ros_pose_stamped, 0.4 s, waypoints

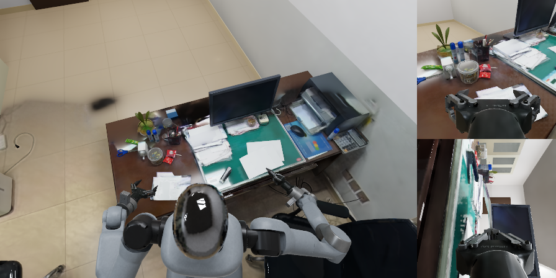R 449 -362 102, 69 72 -1, 1 1 100, 5. L 298 329 178, 79 -25 -57, -28 -96 3, 102. Camera -110 -22 1357, 52 2 -86, 5 -100 0
right_pose: {position: {x: 0.4488, y: -0.3620, z: 0.1018}, orientation: {x: 0.264, y: 0.660, z: 0.653, w: 0.263}}
right_gripper: {position: 0.0048}
left_pose: {position: {x: 0.2983, y: 0.3286, z: 0.1777}, orientation: {x: 0.877, y: -0.117, z: 0.459, w: 0.079}}
left_gripper: {position: 0.1018}

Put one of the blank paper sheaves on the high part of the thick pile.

right_pose: {position: {x: 0.4786, y: -0.1975, z: 0.1487}, orientation: {x: 0.274, y: 0.661, z: 0.648, w: 0.261}}
right_gripper: {position: 0.0000}
